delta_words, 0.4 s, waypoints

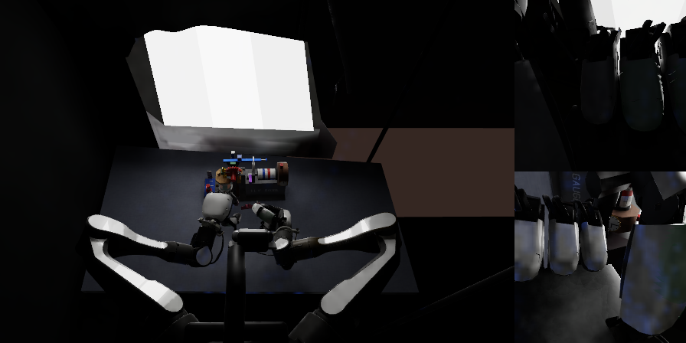R 16 973 522, -56 -19 81, -42 -77 -48, 14, tips 30 93 68, 32 53 72, 19 75 5, 35 73 -7, 50 72 -24. L -56 981 515, 83 43 35, -14 -44 89, 24, tips 38 -103 66, 38 -53 68, 19 -76 8, 34 -73 -5, 46 -74 -24. Camera 1137, 1 82 57, 100 -2 0

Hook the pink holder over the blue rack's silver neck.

R right 10 up 20 away 20 tipaway 6 ccw 11 tipright 9 close 14t500500500r500500500 L left 30 up 50 away 30 tipaway 6 cw 18 tipleft 19 open 36t499486501i501513503m500500500
